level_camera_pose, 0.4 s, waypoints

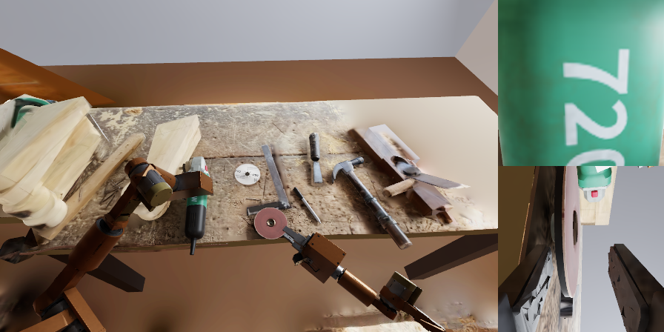R 109 659 260, -74 5 67, -4 -100 3, 26. L -162 641 378, 22 92 33, 97 -24 3, 84. Base. Camera 682, 0 79 61, 100 0 0
R527665315426505567496400503026 L459660344522592533597476503084 B500500500

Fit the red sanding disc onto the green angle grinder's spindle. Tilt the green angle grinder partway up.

R525665317426505567496400503025 L459662344522592532597476503084
